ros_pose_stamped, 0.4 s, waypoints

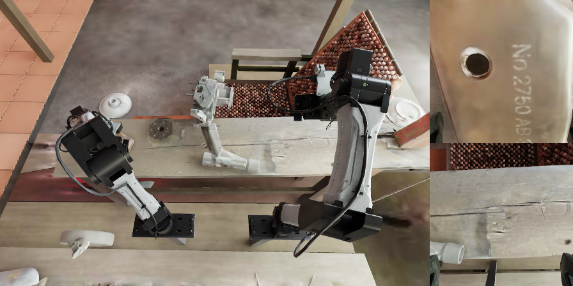R 277 -246 311, 47 0 -88, 2 -100 1, 91. L 269 427 29, 10 0 -100, -5 -100 -1, 93. Camera -123 33 845, 48 0 -88, 2 -100 1
right_pose: {position: {x: 0.2767, y: -0.2455, z: 0.3114}, orientation: {x: 0.970, y: 0.009, z: 0.243, w: 0.001}}
right_gripper: {position: 0.0913}
left_pose: {position: {x: 0.2689, y: 0.4272, z: 0.0289}, orientation: {x: -0.998, y: 0.027, z: -0.049, w: 0.003}}
left_gripper: {position: 0.0931}

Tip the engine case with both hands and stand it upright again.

right_pose: {position: {x: 0.2605, y: -0.2162, z: 0.2590}, orientation: {x: 0.956, y: 0.194, z: 0.218, w: -0.024}}
right_gripper: {position: 0.0902}
left_pose: {position: {x: 0.2696, y: 0.4058, z: 0.1001}, orientation: {x: -0.997, y: 0.031, z: -0.071, w: -0.004}}
left_gripper: {position: 0.0945}
